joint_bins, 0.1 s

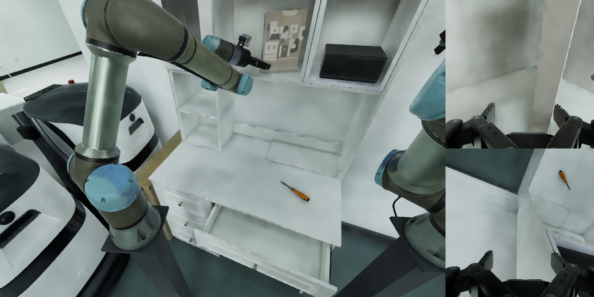R joints 46 -126 111 -96 -70 -41, 380 -500 670, 48 2 -88, -3 100 1, 88. L joints 54 -60 96 -192 -106 188, 682 19 542, 54 -74 -40, -81 -59 0, 88. Camera -313 119 870, 76 8 -65, 8 -100 -4

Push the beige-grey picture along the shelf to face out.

128 128 128 128 128 128 255 129 131 123 130 128 128 255
